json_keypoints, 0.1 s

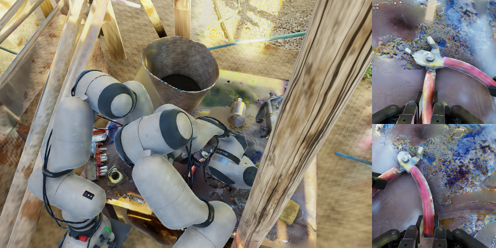R 419 -187 20, 40 34 -85, 45 -88 -15, 20. L 443 -59 19, 36 -35 -87, -35 -91 22, 19. Camera -279 -280 1224, 60 23 -77, 35 -94 0
{"right": {"points": [371.7, -227.8, 121.8, 410.4, -169.2, 22.4, 428.2, -204.3, 16.6]}, "left": {"points": [399.8, -17.8, 122.5, 436.1, -77.4, 22.9, 449.9, -41.5, 14.3]}}

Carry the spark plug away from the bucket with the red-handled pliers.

{"right": {"points": [392.3, -220.1, 167.0, 432.2, -175.1, 62.7, 441.7, -192.5, 60.7]}, "left": {"points": [410.6, -6.9, 156.6, 451.1, -60.9, 56.9, 457.1, -42.6, 51.5]}}
